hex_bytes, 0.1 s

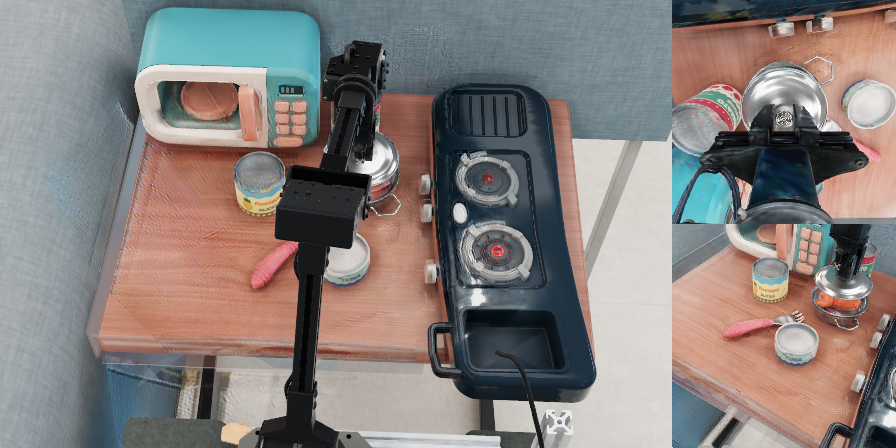R 35 1011 791, 1 100 0, -11 0 -99, 17. Camera 1102, 0 83 56, 100 0 0

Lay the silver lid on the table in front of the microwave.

800800800800800800FFF
